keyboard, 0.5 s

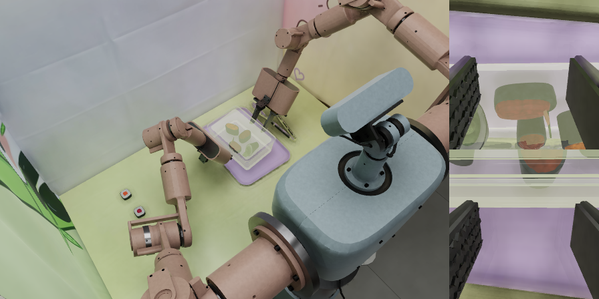R 121 1123 894, -35 87 -34, -67 2 74, 46. L -3 1134 783, 37 86 35, -67 -1 74, 45. Camera 1180, 0 82 57, 100 0 0

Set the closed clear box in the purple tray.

R> d1 f11 w1 L> d1 f10 w1
